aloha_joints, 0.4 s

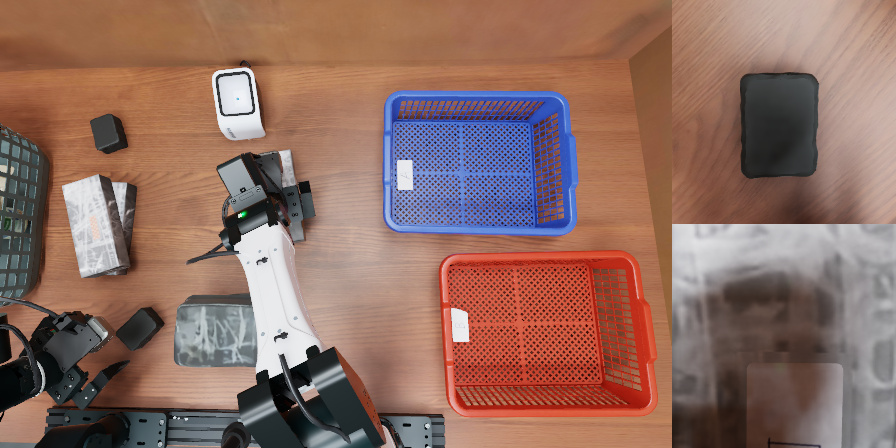R joints 25 125 89 -37 6 16, 445 -52 28, 35 6 -93, 17 -98 1, 96. L joints 7 59 41 -63 10 46, 171 234 107, 18 -17 -97, -68 -73 0, 96. Camera 305 -196 699, 13 4 -99, 1 -100 -4
[0.125, 1.024, 0.710, -1.104, 0.180, 0.809, 0.99, 0.438, 2.183, 1.553, -0.639, 0.105, 0.273, 0.99]

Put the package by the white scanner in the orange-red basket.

[0.125, 1.024, 0.710, -1.104, 0.180, 0.809, 1.00, 0.439, 2.177, 1.549, -0.631, 0.105, 0.278, 1.00]
